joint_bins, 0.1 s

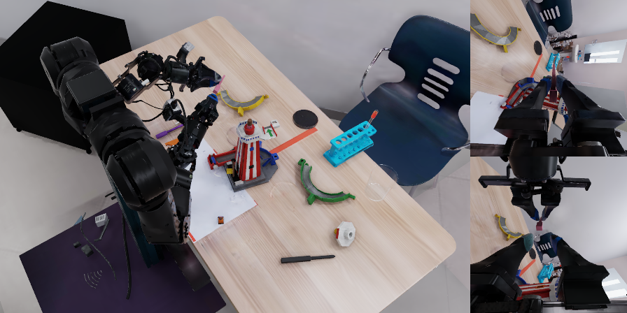R joints 5 5 -55 83 -58 -16 -11, 300 113 228, 81 58 1, 26 -38 89, 30. L joints 2 -10 -15 104 -73 23 45, 360 166 223, 84 -35 -41, 27 -38 88, 7. Camera -98 -572 1094, 33 47 -82, 83 -56 1

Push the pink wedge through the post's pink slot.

129 127 127 128 128 127 129 80 128 128 128 128 128 128 128 0
